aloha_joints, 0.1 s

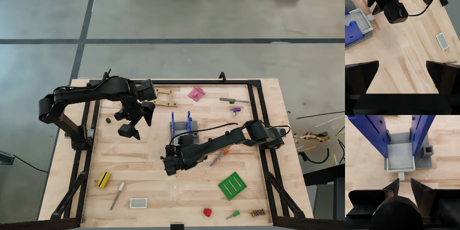R joints 16 130 102 -67 27 107, -39 -39 58, 47 6 -88, 1 -100 -6, 25. L joints 15 91 83 -73 29 -143, -2 139 213, -43 -27 -86, -84 46 28, 79. Camera -302 28 1027, 42 -1 -91, 0 -100 1
[0.269, 1.584, 1.449, -1.276, 0.503, -2.489, 0.99, 0.281, 2.266, 1.776, -1.167, 0.480, 1.872, 0.31]

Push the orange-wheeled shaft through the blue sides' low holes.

[0.269, 1.584, 1.449, -1.276, 0.503, -2.489, 1.00, 0.286, 2.137, 1.607, -1.057, 0.425, 1.952, 0.32]
